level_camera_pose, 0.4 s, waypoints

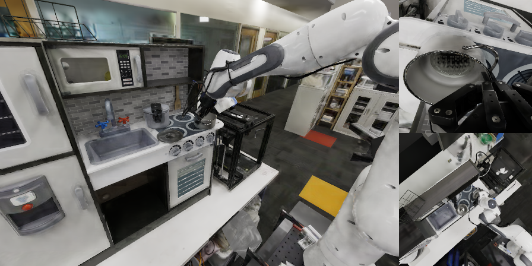R 10 345 747, -30 93 23, -60 0 -80, 4. Camera 910, 2 48 88, 100 -5 0
R503586437470593523440500420004

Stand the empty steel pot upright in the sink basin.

R502581437470593523440500420000
